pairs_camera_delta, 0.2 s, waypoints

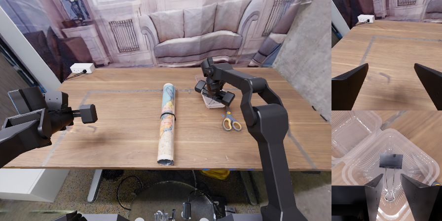R 257 -65 743, 33 32 89, 75 47 -46, 32. L -335 1 531, -9 -25 97, 99 -9 7, 86. Camera 541, -1 -69 -73

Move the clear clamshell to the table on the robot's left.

R: grip=+1 | L: grip=+1
